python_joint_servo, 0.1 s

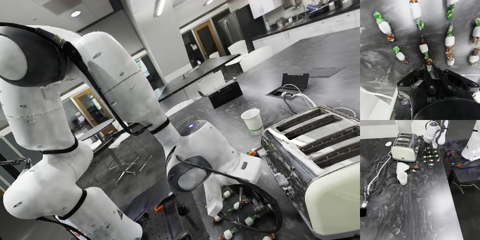R joints -23 29 -1 -147 -13 188 9, 450 -169 16, 20 -7 -98, 34 94 0, 21. Camera 309 -533 512, 13 94 -31, 84 -27 -47
arm.servo_j([-0.395, 0.501, -0.015, -2.559, -0.225, 3.286, 0.150])
arm.gripper.move(0.021)

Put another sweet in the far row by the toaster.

arm.servo_j([-0.379, 0.502, -0.030, -2.566, -0.234, 3.310, 0.136])
arm.gripper.move(0.000)
